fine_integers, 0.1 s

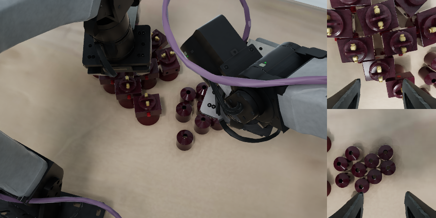R 222 -31 116, 45 2 -89, -11 -99 -8, 42. L 250 163 98, 15 -4 -99, 24 -97 8, 45. Camera -117 2 711, 45 12 -89, 25 -97 0
22182,-3094,11556,-30016,1931,-7125,4172,25043,16313,9835,30522,3768,2226,4459

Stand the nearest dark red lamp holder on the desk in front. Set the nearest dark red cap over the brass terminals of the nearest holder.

22167,-976,9770,-29818,2846,-7702,4124,24679,16214,9575,30542,3871,1903,4363
